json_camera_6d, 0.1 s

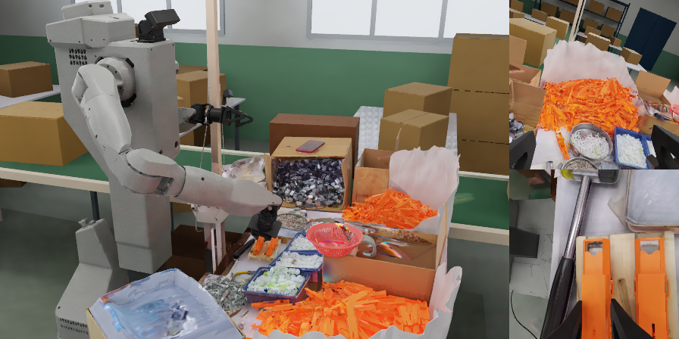R 24 239 1787, -12 60 79, 93 35 -12, 22. L -32 -200 1996, 94 12 -33, -33 -2 -94, 89. Camera 886, 0 -94 -34
{"right": {"position": [0.024, 0.239, 1.787], "rotation": [0.346, -0.718, 0.604, 0.930, 0.348, -0.119], "gripper": 0.022}, "left": {"position": [-0.032, -0.200, 1.996], "rotation": [0.118, -0.993, -0.023, -0.329, -0.017, -0.944], "gripper": 0.089}}

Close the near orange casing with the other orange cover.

{"right": {"position": [0.019, 0.247, 1.793], "rotation": [0.339, -0.716, 0.610, 0.931, 0.346, -0.111], "gripper": 0.016}, "left": {"position": [-0.032, -0.200, 1.996], "rotation": [0.117, -0.993, -0.024, -0.329, -0.016, -0.944], "gripper": 0.089}}
